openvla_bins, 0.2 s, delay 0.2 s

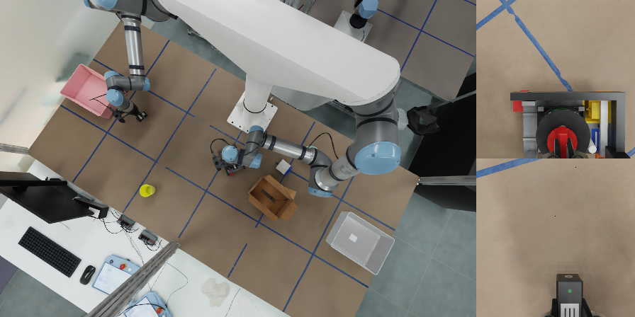R -650 -286 1358, 0 12 99, -69 -72 9, 31. L -38 13 1263, 1 12 99, -39 -91 12, 10. Camera 1362, 0 -12 -99

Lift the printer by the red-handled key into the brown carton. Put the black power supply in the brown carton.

159 146 117 128 130 147 51 124 120 92 128 127 126 0
